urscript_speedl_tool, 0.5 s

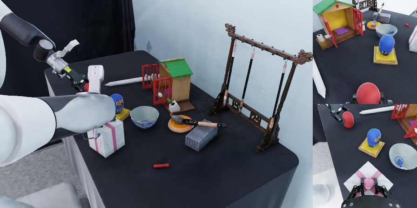R -175 500 686, -6 64 77, 100 0 8, 22. L -311 567 1015, 75 62 -24, -30 0 -95, 56. Camera 621, 0 54 84, 100 0 0

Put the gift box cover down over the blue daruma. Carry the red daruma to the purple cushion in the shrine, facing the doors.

speedl(in_tool([0.001, 0.000, 0.000, 0.00, 0.00, 0.00]), a=5) # right
rq_move(205) # right
speedl(in_tool([-0.001, 0.001, 0.001, -0.01, 0.00, -0.01]), a=5) # left
rq_move(86) # left
